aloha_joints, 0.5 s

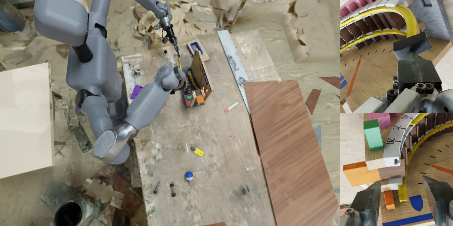R joints -109 -40 95 105 -12 39 -58, 539 -145 262, 47 17 -86, -16 98 11, 45. L joints -77 -35 141 -97 53 -19 -42, 506 211 128, 34 -78 -52, 39 62 -68, 0. Camera 379 -507 1088, 3 26 -96, 100 -8 1
[-1.346, -0.611, 2.462, -1.702, 0.919, -0.323, -0.725, 0.00, -1.903, -0.693, 1.663, 1.839, -0.204, 0.680, -1.010, 0.50]

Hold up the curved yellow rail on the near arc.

[-1.271, -0.618, 2.429, -1.692, 0.903, -0.282, -0.736, 0.00, -1.903, -0.693, 1.663, 1.839, -0.204, 0.680, -1.010, 0.51]
